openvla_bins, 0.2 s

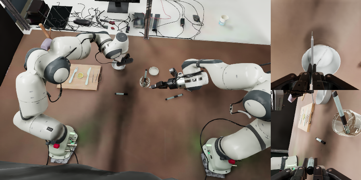R 129 -23 1120, -89 14 42, 45 20 87, 14. L -110 -232 1271, -8 24 97, -95 29 -15, 4. Camera 1168, 1 -43 -90

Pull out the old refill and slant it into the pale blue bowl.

128 128 128 128 128 128 0 118 109 137 140 135 150 0
